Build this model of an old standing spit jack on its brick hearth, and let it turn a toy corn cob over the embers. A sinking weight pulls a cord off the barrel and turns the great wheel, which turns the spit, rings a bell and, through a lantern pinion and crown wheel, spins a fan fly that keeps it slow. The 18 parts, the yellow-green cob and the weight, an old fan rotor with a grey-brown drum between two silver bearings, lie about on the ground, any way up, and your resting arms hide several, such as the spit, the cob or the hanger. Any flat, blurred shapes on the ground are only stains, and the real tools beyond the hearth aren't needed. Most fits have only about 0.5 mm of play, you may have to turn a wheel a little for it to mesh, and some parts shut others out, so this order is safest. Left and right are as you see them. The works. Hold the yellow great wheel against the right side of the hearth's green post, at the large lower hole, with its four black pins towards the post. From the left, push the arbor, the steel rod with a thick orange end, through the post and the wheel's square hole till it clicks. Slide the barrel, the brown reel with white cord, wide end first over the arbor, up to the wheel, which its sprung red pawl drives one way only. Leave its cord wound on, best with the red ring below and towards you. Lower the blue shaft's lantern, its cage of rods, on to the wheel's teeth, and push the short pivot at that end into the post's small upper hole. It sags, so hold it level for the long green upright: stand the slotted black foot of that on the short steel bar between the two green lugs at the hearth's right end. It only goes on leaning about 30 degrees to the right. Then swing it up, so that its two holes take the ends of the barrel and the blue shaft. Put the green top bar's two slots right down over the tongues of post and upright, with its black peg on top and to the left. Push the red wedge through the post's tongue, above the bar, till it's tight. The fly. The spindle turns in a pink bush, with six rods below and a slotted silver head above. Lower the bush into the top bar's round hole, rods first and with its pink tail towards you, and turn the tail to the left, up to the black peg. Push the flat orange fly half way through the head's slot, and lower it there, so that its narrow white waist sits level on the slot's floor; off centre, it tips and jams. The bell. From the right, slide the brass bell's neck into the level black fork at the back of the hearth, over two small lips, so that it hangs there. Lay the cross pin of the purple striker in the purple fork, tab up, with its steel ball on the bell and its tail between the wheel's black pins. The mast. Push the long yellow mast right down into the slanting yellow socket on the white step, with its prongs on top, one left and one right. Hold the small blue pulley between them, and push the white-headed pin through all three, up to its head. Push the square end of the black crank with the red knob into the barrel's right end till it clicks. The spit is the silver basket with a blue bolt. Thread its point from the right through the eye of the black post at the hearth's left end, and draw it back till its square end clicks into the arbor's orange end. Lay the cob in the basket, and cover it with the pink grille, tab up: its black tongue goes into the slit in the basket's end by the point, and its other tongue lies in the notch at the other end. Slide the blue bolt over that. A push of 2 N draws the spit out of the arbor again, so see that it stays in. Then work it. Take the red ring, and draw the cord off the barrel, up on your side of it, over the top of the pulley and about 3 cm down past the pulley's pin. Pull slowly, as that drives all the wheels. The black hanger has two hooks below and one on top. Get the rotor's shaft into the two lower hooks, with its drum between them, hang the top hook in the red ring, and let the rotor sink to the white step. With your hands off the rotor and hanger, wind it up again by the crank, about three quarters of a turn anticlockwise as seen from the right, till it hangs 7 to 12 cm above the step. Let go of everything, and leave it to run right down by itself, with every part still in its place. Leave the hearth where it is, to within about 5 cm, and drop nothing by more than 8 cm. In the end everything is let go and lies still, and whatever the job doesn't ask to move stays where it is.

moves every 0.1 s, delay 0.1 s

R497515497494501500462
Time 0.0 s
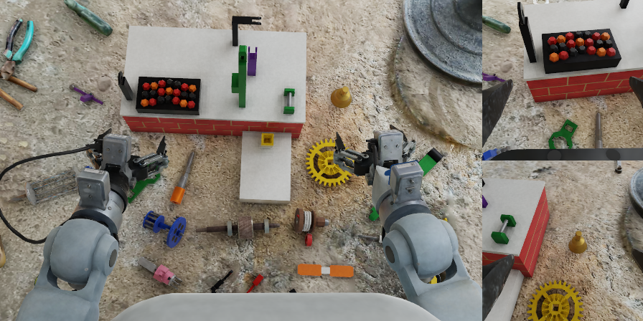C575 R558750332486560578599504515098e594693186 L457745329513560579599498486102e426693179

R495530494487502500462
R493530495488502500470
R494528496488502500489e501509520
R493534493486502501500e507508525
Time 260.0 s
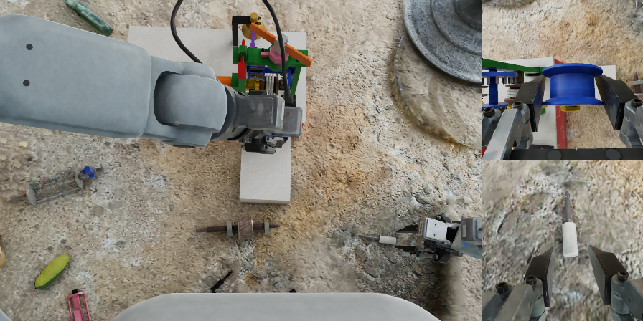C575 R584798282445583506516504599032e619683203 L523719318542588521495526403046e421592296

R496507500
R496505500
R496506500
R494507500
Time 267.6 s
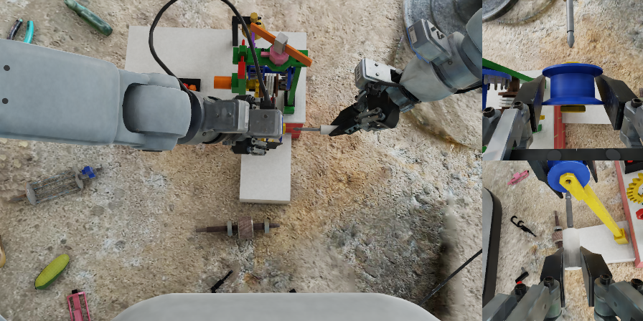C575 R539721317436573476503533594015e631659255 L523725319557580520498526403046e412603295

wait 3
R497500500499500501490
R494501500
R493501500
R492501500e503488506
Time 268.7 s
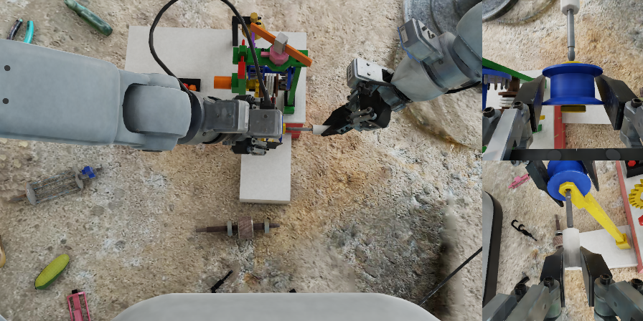C575 R535722317436573476503534594015e631655258 L523725319557580520498526403046e412603295

R491500500e501491506
R490499499e502489507
R492499499
R489499499
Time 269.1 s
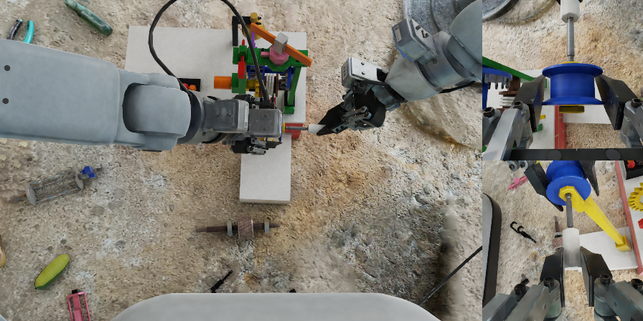C575 R533722318436573476504534594015e631654260 L522725320557580520498526403046e412603295

R487499499
R500500500500500500490 L501500498
R500500500 L502500497
L502500497
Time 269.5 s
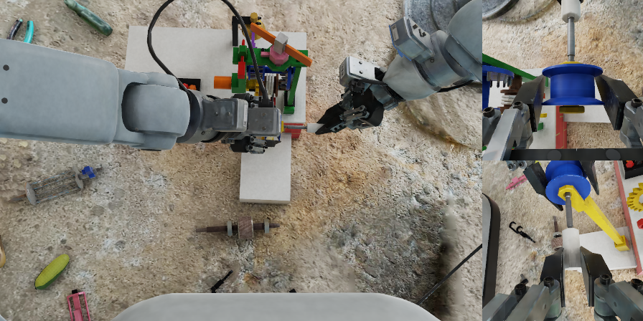C575 R533722318436573476504534594014e631653260 L522725320557580520498526404047e412603295

R498499500 L501499498
R498499500 L501499498
R499499500 L501498499
R500499500 L500497499
L500497499
Re502495501 L500498500
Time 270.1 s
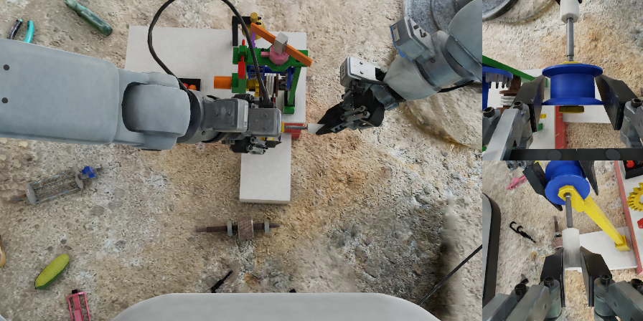C575 R533722318436573476504534594014e631653260 L522725320557580520498526403047e412603295

Re502495501 L501498500
L501498500
R499499500
R497499500
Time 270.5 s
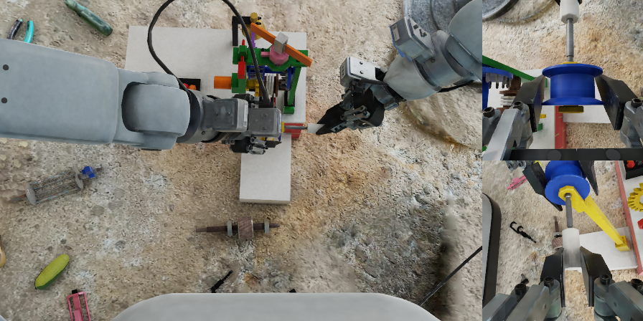C575 R533722318436573476504534594014e631652261 L522725320557580520498526403047e412603295

R496499500
R495499500
R494499500e501491506
R493499500e501489507
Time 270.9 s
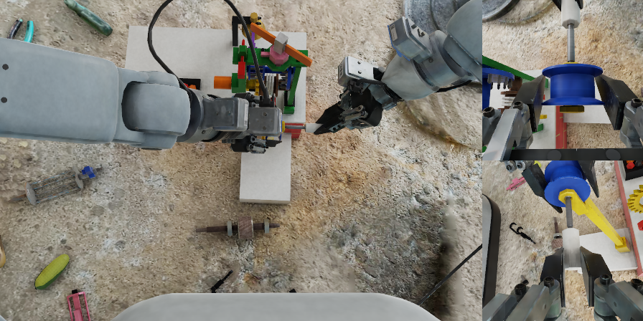C575 R531722318436573476504535594014e631652261 L522724320557580520498526404046e412603295

R495500500
R494500500
R492499500
R492499500
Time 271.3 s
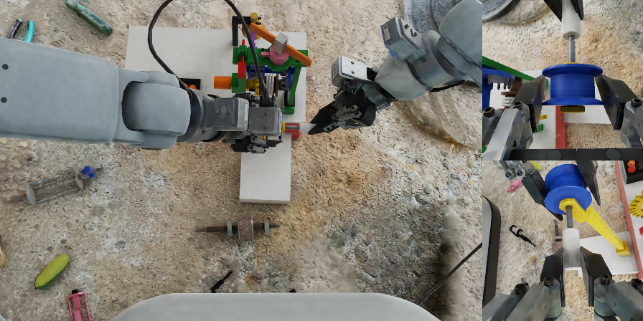C575 R529722318436573476504534594014e631649264 L522724320557580520498526403046e412603295

R492500500e499494506
R492500501e499492507
R493499501
R493499501
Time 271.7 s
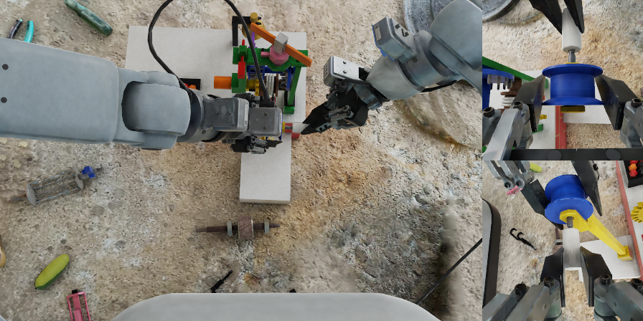C575 R526722318436573476504535594014e630649265 L522724320557580520498526403046e412603295

R492499501
R492500501
R492499500
R492499500e499494506
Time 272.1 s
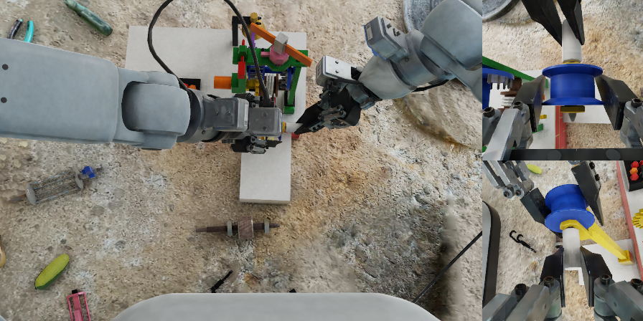C575 R524722318436573476504534594014e629649267 L522725320557580520498526403046e412603295

R495499500e500493505
R497499500
R497499500
R497499500
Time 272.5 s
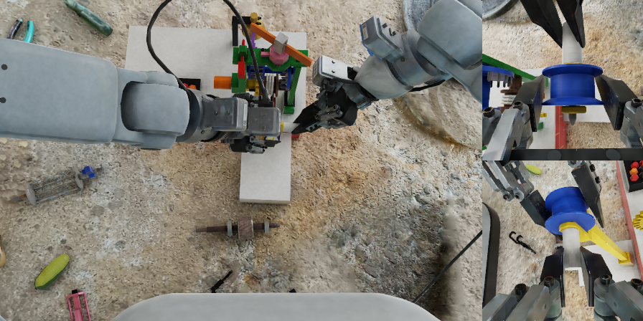C575 R523722318436573476504535594014e629647268 L522725320557580520498526403046e412603295

R497499500
R497499500
R497499500
R497499500
R498499500 L501500499
R499499500 L500500499
R499499500500500500514 L500500499500500500514
R499499500500500500512 L500500499500500500514
R499500500500500500510 L500500500500500500512
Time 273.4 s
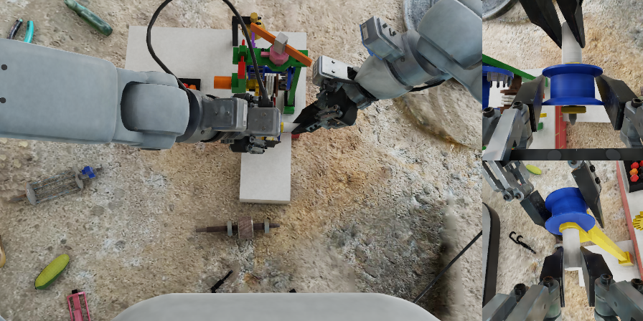C575 R523722318436573476504535594022e629647268 L522725319557580520498526403055e412603295

hold
L499500502
L499500502
L499500502
L499500502
L499500502
R506494501 L494493500
R511488503 L489487499
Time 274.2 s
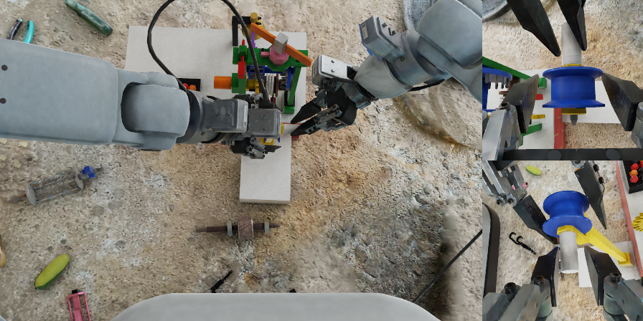C575 R523721318436573476504535594025e630646267 L522724319557580520498526403059e410601293

R519474506 L483474496
R522464508e510475495 L479465494
R515475507e507480498 L487476497
R505491503 L496492499e491499493
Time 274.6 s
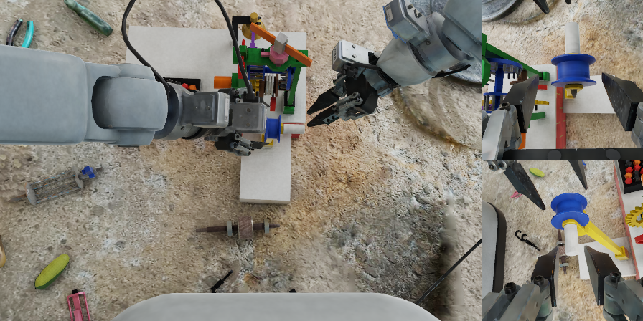C575 R530711321436573477505534594025e632641266 L516713318557579520498526404059e404596288

R500500498 L499501498e496505499
hold
hold
hold
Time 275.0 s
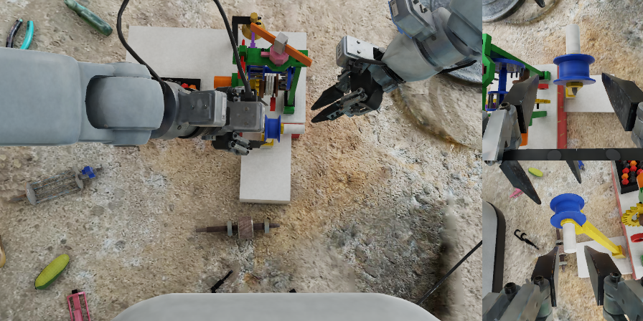C575 R530711321436573476504535594025e633640266 L515713318557580520498526403059e402595286

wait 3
R502513492503497498540 L490501500
R503526484506494496540 L481501500
R504534477507493495532 L476501501
R502522484504496497514 L485500501
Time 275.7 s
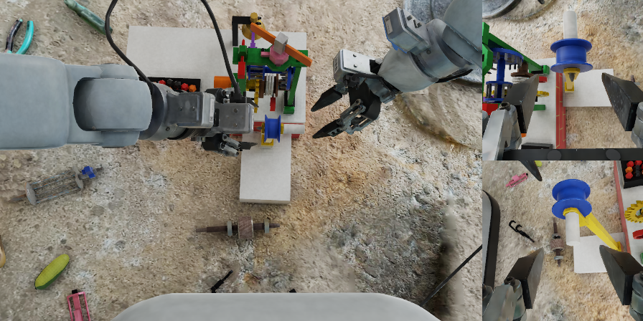C575 R531719317441578478499527596062e633640264 L509714317557580520498526403059e399596283

R502520483503496498505 L482506501499498501507
R504526482505494498500 L476512500498497501507
R504532475505493497500 L470517500498497502505e481511487
R502521483502496498500 L480511501e487509491
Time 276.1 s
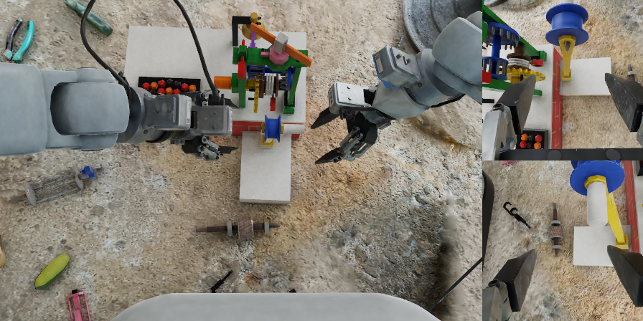C575 R533729310445581479493520598066e635641261 L501718317555581520499524403065e394597279

R501519482502496499500 L480513501498497501500
R503525481503494499500 L475517501498497501500
R503531473503493499500 L468523501497496502500
R502521483502496500500 L479515501498497502500
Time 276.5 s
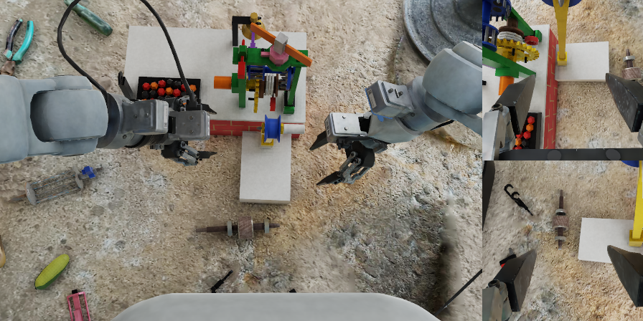C575 R534738302447582478484516597066e636643259 L491725316553583519503521402065e389600275

R502520481501496500500 L479515501499497502500e491509493
R503524480502495500500 L474518501498497502500e488512490
R503530472501494500500 L468523500497496502500
R502520482501497500500 L479515502499497501500
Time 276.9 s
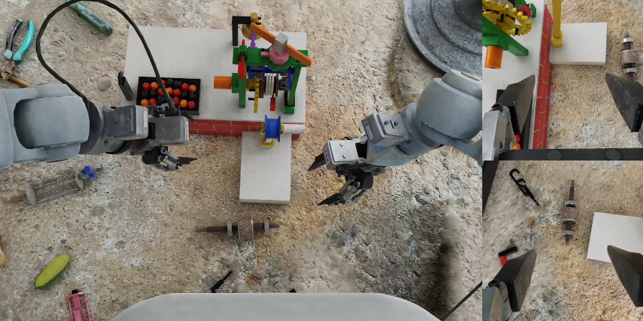C575 R535746295449583477478513597066e636645257 L482731316550584519506519402065e386603272

R501519482501497501500 L479515501498497501500
R502524479502495501500 L475518501498497501500
R503530471500494501500 L467523501498496503500
R503520482500497500500 L478515501498497502500
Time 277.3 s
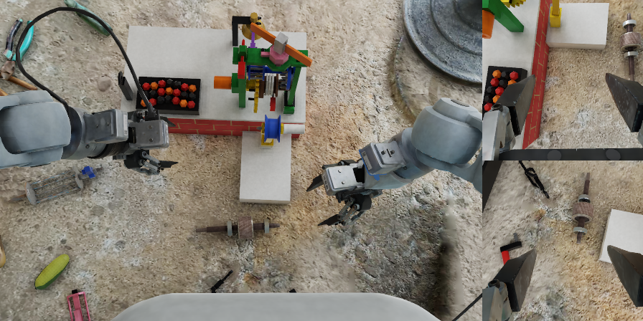C575 R535755286449582475471511595066e636647255 L472738315547586519510516402065e383606270

R503520483500497500500 L479515501498497501500
R502524480501496501500 L474518501498497501500
R503530472500495501500 L467524500498496503500e491513491
R503520481500497501500 L478515501499497502500e493510493
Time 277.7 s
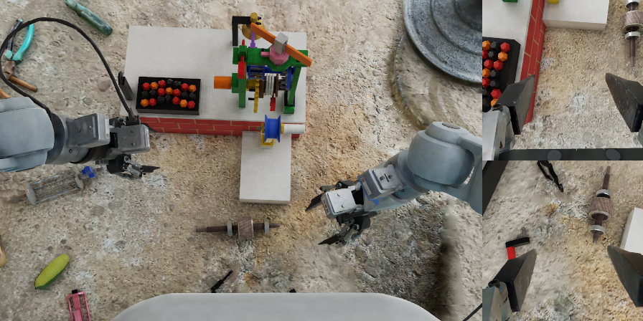C575 R536764278449582473465509593066e636649254 L463745315545587518513513402065e381609268

R502520482500497501500 L479514501498497501500
R503524480501496502500 L474518501498497502500
R503530472500495502500 L466524501498496503500
R504520481 L478515500499498501500
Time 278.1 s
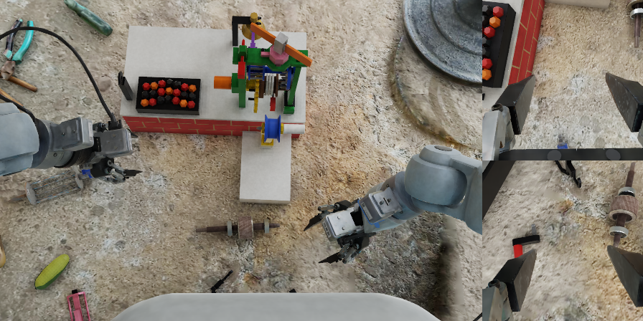C575 R537771272448580471459506591066e635652253 L455751314543589518517511402065e380611266

R503519482499497501500e497511494 L478515501498498501500
R502524479500496502500e496514494 L474518501498497502500
R502529473500496502500 L467523501498496503500e495513495
R503519482 L478515500498497502500e495510494
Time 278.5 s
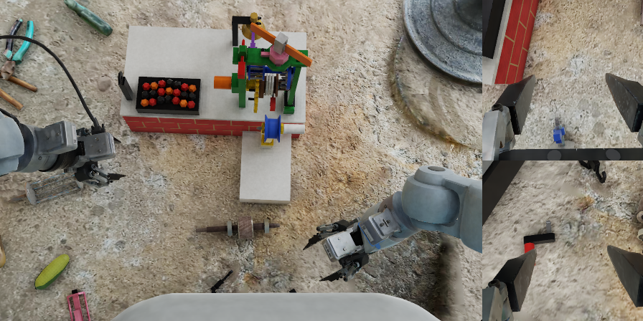C575 R537780263448579468454505588066e633657252 L444759313540590516520508402065e379615266

R503520482499497500500 L478515501498497501500
R502524479500496501500 L474517503499497502500
R503529472500495502500 L466523501498496503500
R504520480 L478515500498497502500
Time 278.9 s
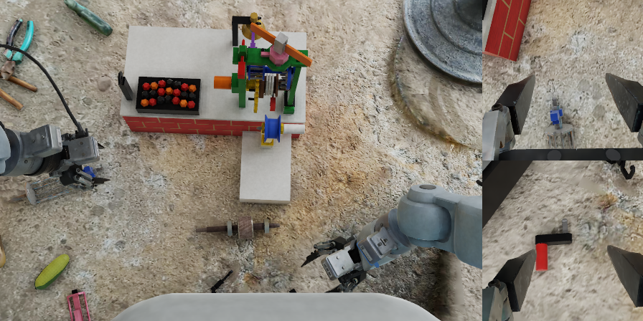C575 R538788256448578465449504586066e632660252 L436764314538591516524507403065e379618265

R503509492 L478515500498498502500
R502503500 L474518501498497501500
R501502500 L467522501498496502500e499515499
R501502500 L477515501499498502500e499510498
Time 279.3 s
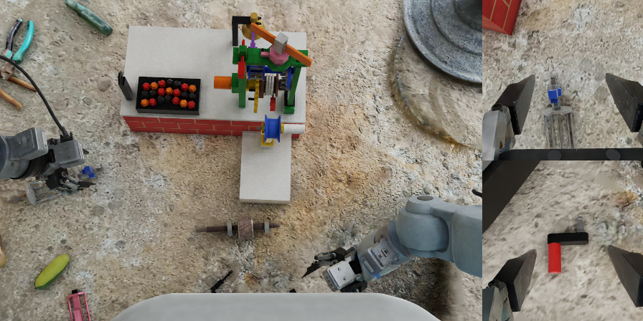C575 R538790254448578465448504585066e631662252 L427771313536592514527504404065e379621266

L479514502499498502500
L474518502498497502500
L469521501498496502500
L477514501499497502500
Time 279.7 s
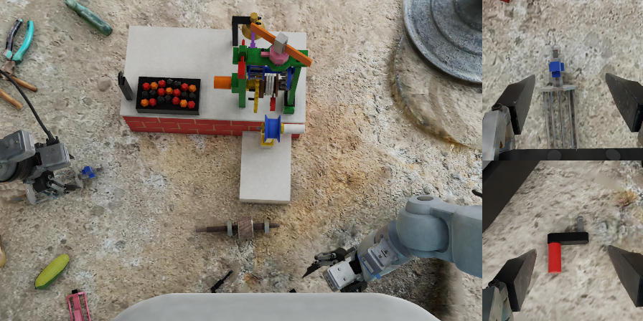C575 R538790253448578465448504585066e631662252 L418778312533593513531502405065e380626266

L482511501
L485510502499499501500
L483511501499498501500
L486509503499498501500e500509498
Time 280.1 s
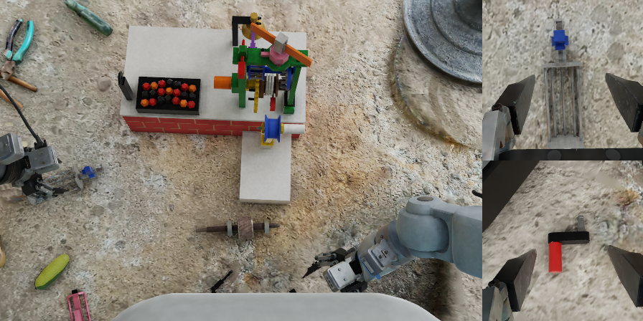C575 R538790253448578465448504585066e631662251 L411783312532594512533501406065e380629267

L489507502
L491505503
L492504502500499501500
L493504501
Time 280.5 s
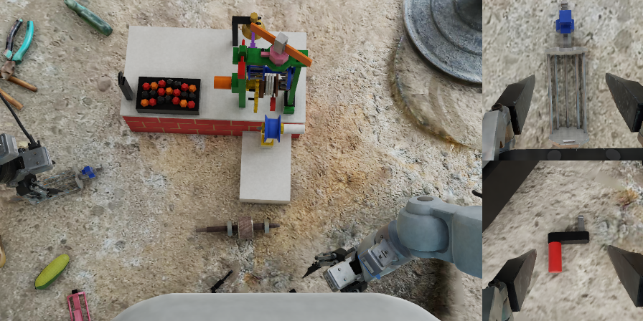C575 R538790253448578465448504585066e631662251 L408785312531594511534500406065e381632267

L493504502
L493505501
L495503502
L498501502
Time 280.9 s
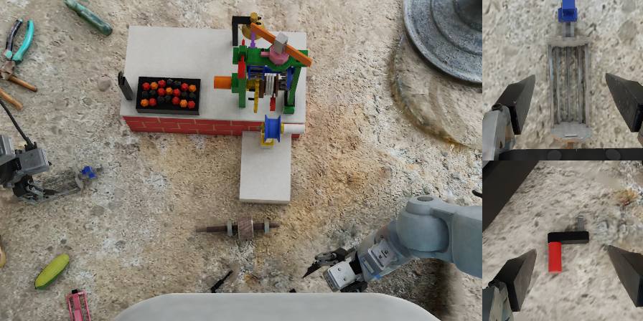C575 R538790253448578465448504585066e631662251 L406786312530595511534500406065e381633267

L500499503
L500499502
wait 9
R496510497
R493519495
